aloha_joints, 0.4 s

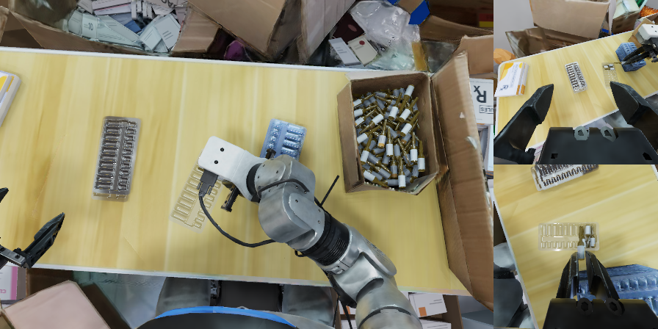R joints -37 -6 42 -18 -24 85 58, 240 33 72, 17 50 -85, 92 -38 -4, 9. L joints 35 44 73 -44 -42 64 -60, 166 281 207, 75 -32 -58, -37 -93 4, 81. Camera 113 -3 753, 22 1 -98, 4 -100 0
[0.610, 0.775, 1.277, -0.767, -0.739, 1.114, -1.048, 0.99, -0.643, -0.110, 0.725, -0.321, -0.423, 1.483, 1.007, 0.11]

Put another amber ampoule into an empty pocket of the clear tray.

[0.610, 0.775, 1.277, -0.767, -0.739, 1.114, -1.048, 1.00, -0.679, -0.005, 0.804, -0.157, -0.441, 1.484, 0.935, 0.03]
